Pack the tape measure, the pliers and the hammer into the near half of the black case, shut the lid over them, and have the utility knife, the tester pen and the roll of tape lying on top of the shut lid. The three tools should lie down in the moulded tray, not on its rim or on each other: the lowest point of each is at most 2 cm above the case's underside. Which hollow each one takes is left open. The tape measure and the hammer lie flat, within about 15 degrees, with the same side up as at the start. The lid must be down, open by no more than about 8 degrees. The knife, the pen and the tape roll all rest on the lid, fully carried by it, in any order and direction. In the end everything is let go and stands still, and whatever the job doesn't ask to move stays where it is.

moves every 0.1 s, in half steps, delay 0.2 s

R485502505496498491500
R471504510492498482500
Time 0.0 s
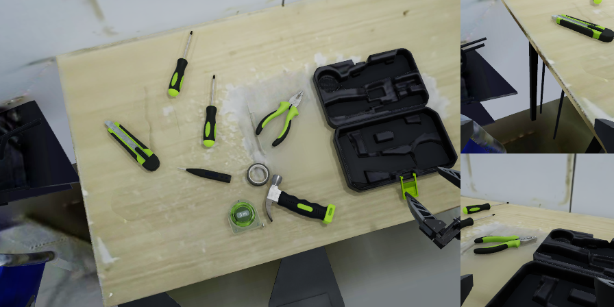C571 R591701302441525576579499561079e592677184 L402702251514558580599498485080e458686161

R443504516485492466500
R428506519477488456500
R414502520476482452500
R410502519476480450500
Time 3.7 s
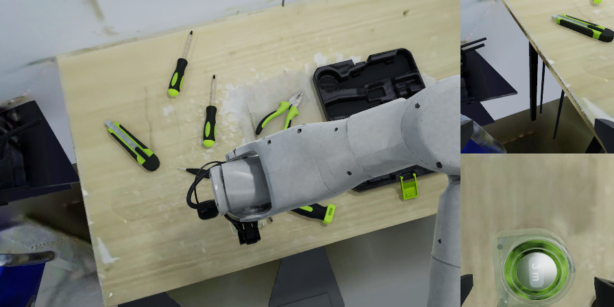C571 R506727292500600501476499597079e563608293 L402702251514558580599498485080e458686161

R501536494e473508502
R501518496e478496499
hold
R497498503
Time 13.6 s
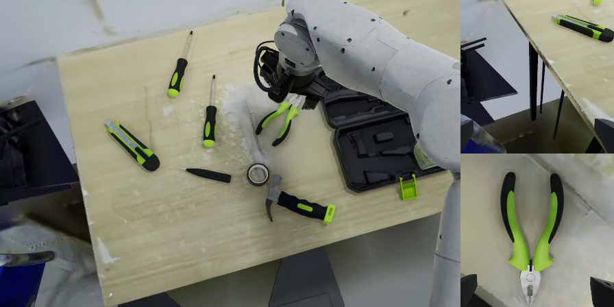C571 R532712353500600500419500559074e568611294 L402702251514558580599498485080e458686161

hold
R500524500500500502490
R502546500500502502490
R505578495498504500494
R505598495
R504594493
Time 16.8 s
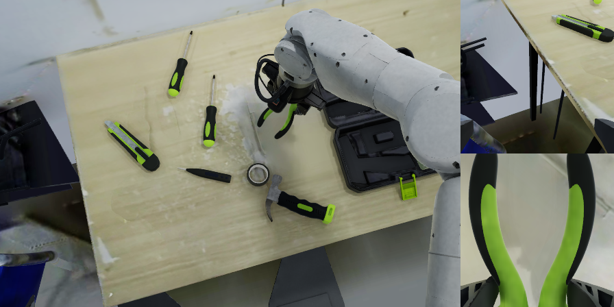C571 R533724353500600500421500561043e570618295 L402702251514558580599498485080e458686161

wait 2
R508478500
R517458496500504500490
R565460492500520500490
R608474484502534500490
R640488477500540500490
R640492475500540502490e618500456
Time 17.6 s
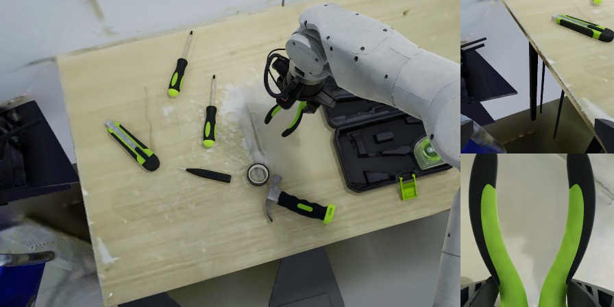C571 R544718351501600500429501570043e579614292 L402702251514558580599498485080e458686161

R640494477502542502490e615510449
R641500471502544502490
R637500470500540502490
R628498477500538502490
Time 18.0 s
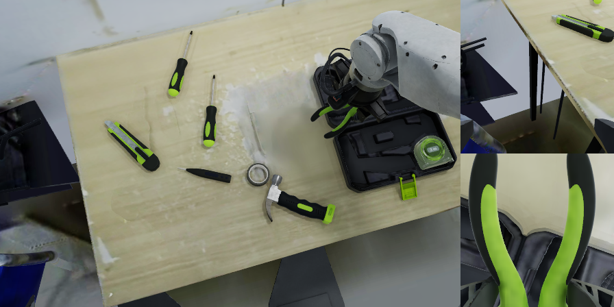C571 R572717345501600500452500587043e598613283 L402702251514558580599498485080e458686161

R604498482502532500490
R587498484502526500490e550522458
R555498490500518502490e535520469
R539504490500512502490
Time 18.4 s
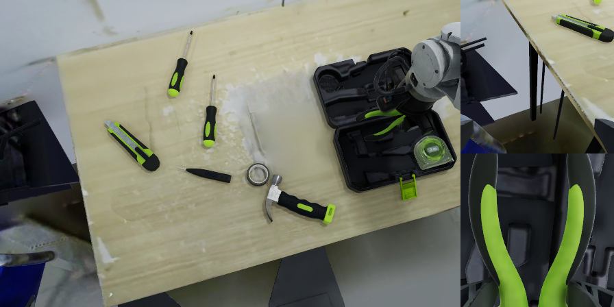C571 R593716341501600500471500596043e610615275 L402702251514558580599498485080e458686161

R520506492
R509502498
hold
hold
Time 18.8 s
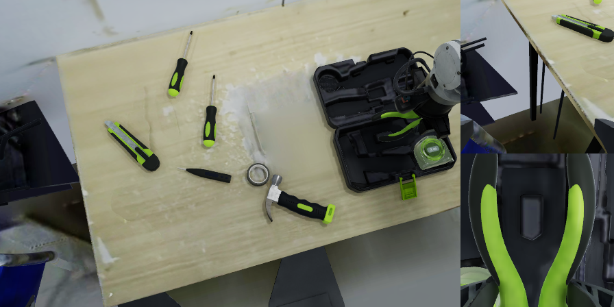C571 R598717340500600500476500597043e614617272 L402702251514558580599498485080e458686161

R500518500
R500538498
R501558494
R501564494498502500490
R501558494
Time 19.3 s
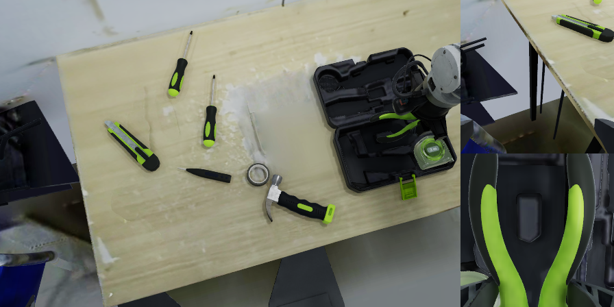C571 R598723341499600501477499597043e613618273 L402702251514558580599498485080e458686161

R501548494
R501534496
R498524498
R498512500
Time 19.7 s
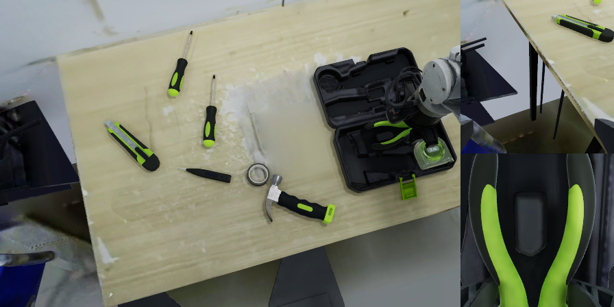C571 R598732340499600500478500597043e610622276 L402702251514558580599498485080e458686161

R498506500
hold
hold
R498500502500500500514
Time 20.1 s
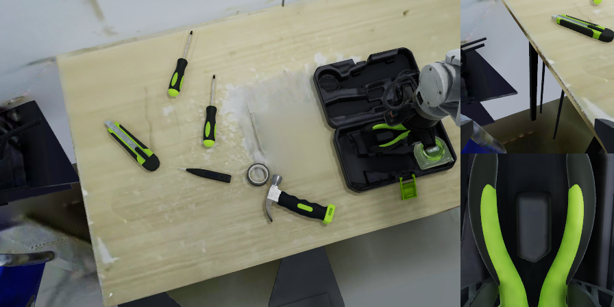C571 R598733340500600500478500597043e610622277 L402702251514558580599498485080e458686161

R498500502500500500509
R500500500500500500507
hold
hold
hold
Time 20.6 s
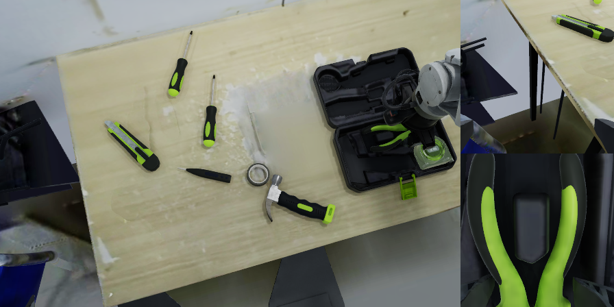C571 R598733340499600500478500597051e610622277 L402702251514558580599498485080e458686161

R500480498
R500460498
R490422498
R481396492502504500500
R442414473504514501500
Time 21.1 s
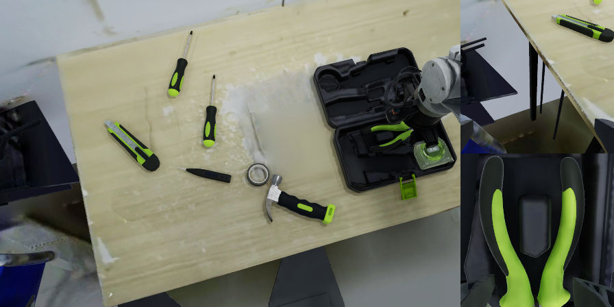C571 R598726338501600498478502597051e612620274 L402702251514558580599498485080e458686161

R410446452504522501500
R390474433500522502500e522512476
R388484433502524502500e515520487
R391502419497524503500
